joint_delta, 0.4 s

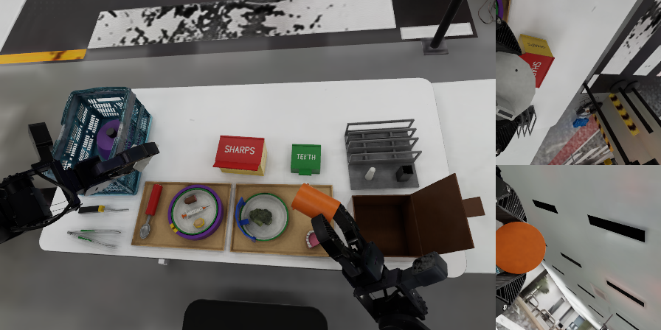R joints 31 -23 -4 -92 -72 -6 70, 312 -251 247, 71 58 41, 67 -36 -65, 56. L joints -14 71 -36 -128 121 9 22, 440 123 278, 60 -61 -52, -4 -67 74, 72. Camera 143 -205 858, 41 16 -90, 4 -99 -16

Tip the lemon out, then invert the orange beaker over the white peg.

R507526468569489450546485 L432495497552525594561483
